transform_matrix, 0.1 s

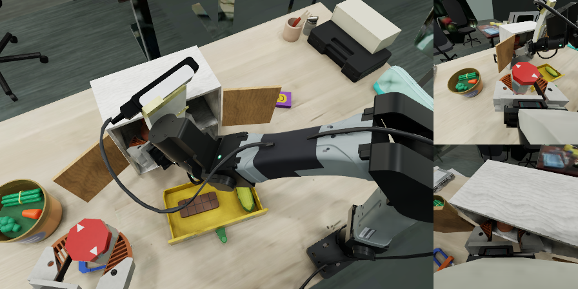R 409 44 126, 82 27 -50, 31 -95 0, 71. L 219 209 165, 78 -53 -32, -57 -82 0, 63. Camera 66 58 659, 41 -21 -89, -46 -89 0
right matrix: 0.477 0.312 0.822 0.409 0.156 -0.950 0.270 0.044 0.865 0.000 -0.501 0.126; gripper: 0.071
left matrix: 0.266 -0.565 0.781 0.219 -0.185 -0.825 -0.534 0.209 0.946 -0.003 -0.324 0.165; gripper: 0.063

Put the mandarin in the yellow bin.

right matrix: 0.476 0.312 0.822 0.409 0.156 -0.950 0.270 0.044 0.865 -0.001 -0.501 0.126; gripper: 0.062
left matrix: 0.266 -0.565 0.781 0.219 -0.185 -0.825 -0.534 0.209 0.946 -0.002 -0.324 0.165; gripper: 0.048
